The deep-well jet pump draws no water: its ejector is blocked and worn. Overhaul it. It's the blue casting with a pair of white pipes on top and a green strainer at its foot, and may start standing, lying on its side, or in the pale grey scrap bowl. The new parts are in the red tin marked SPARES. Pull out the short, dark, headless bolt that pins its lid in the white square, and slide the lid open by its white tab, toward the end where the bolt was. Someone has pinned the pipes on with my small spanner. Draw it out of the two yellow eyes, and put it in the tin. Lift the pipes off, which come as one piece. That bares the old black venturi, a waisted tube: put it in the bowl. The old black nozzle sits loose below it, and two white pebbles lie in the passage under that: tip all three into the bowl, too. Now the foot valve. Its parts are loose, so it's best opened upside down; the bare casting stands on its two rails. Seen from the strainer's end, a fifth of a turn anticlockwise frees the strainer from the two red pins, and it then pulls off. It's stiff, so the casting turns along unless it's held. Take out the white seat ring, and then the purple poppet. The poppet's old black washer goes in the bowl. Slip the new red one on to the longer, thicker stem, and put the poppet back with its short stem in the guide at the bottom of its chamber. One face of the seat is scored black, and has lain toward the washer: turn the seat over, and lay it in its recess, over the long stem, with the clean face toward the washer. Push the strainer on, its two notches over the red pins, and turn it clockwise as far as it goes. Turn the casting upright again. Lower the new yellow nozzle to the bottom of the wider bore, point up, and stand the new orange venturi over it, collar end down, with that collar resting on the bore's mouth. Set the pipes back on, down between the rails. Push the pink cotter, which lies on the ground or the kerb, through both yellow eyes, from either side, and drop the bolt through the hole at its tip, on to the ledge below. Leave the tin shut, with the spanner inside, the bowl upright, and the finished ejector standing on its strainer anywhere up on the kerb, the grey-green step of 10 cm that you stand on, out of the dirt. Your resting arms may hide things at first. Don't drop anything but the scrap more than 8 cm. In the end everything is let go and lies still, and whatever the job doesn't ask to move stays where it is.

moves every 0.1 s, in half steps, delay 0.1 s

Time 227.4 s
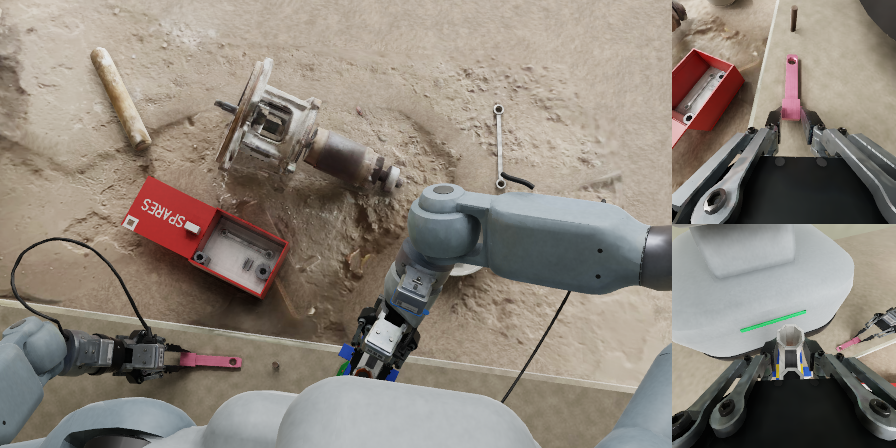C579 R516795247466568435411499546034e620705275 L440860258566575499498500400024e388725213

R498514500 L501502496
R498516500 L501502496
R500514500 L501502496
R500514502 L501502496
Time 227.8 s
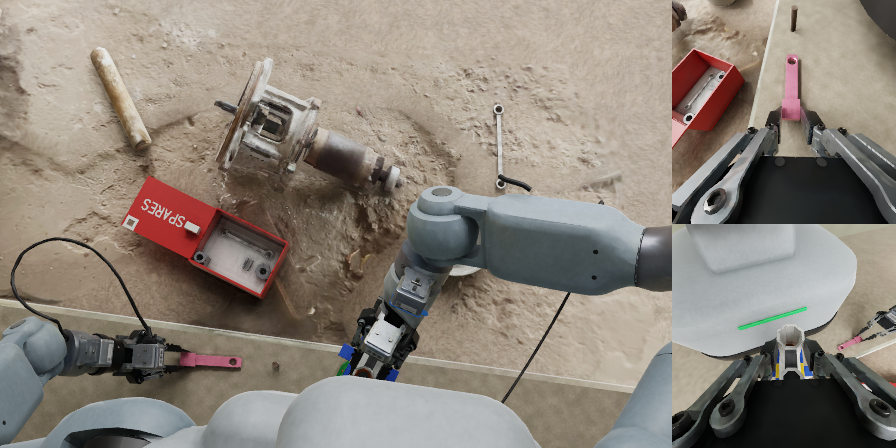C579 R516798247466568435411499546034e619707275 L440860258566575499498500400024e388725213

R500514502 L501502496
R500514500 L502502498
R500514500 L502502498
R500516500 L501502496
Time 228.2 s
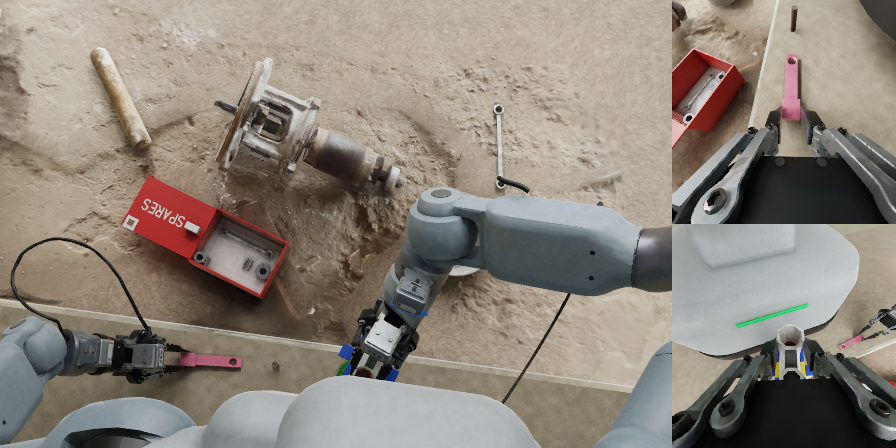C579 R516800247466568435411499546034e619708275 L440860258566575499498500400024e388725213

R500514502 L501502496
R498514502 L502502498
R498514502 L501502496
R500514500 L501502496
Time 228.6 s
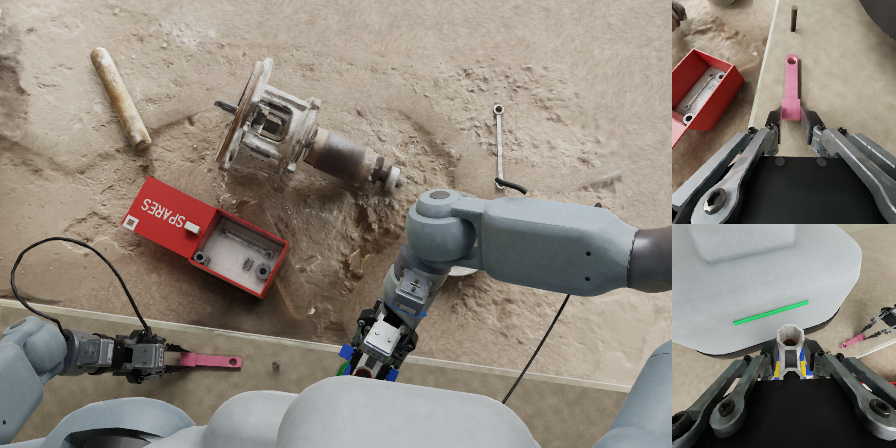C579 R516803247466568435411499546034e618709275 L440860258566575499498500400024e388725214

R500512500 L501502496
R500512502 L501502496
R500512502 L502502498
R500510504 L501502496
